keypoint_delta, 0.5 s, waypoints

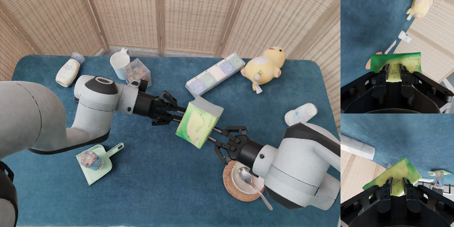R 154 670 192, -67 48 57, -54 21 -82, 24. L 42 671 262, 94 28 -17, 33 -80 51, 25. Camera 838, 1 93 37, 100 -1 0

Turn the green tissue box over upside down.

R493495505494494498499493506 L510500493502485491501495490
